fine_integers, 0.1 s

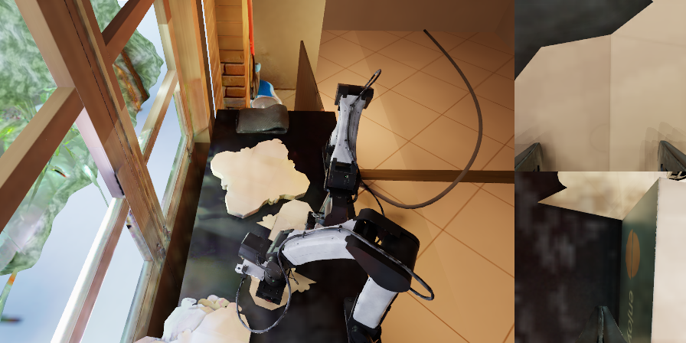R 113 75 65, 29 27 -92, 94 -27 21, 0. L 231 187 20, 7 -10 -99, -31 -95 8, 69. Camera 256 606 936, 3 -69 -72, -100 -4 0
11301,7465,6539,-23974,-18683,-6283,0,23143,18672,2005,30133,-4686,1228,6915

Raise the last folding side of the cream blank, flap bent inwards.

9499,7867,10846,-24305,-18579,-6850,0,23462,19251,7978,28168,-4506,746,6882
